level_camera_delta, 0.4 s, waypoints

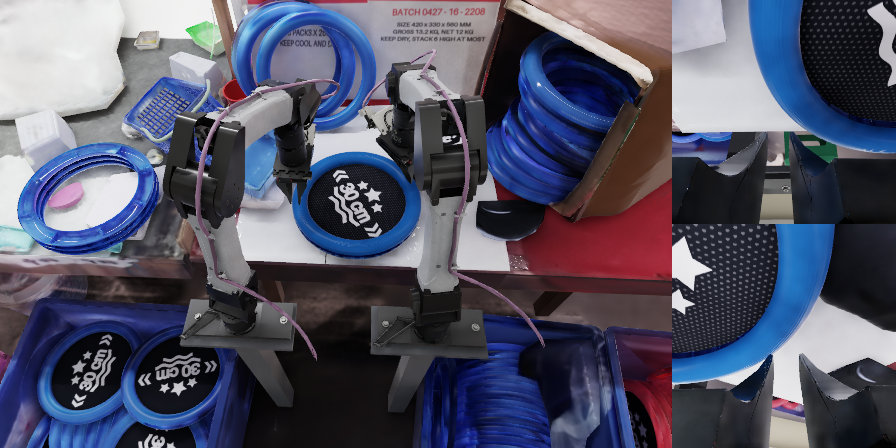R 152 786 637, 2 100 2, 80 -3 61, 19. L -110 772 571, 0 100 1, 99 0 -10, 16. Camera 867, -2 84 54, 100 3 0

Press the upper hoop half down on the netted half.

R498507507497506502499 L504517495497500500499
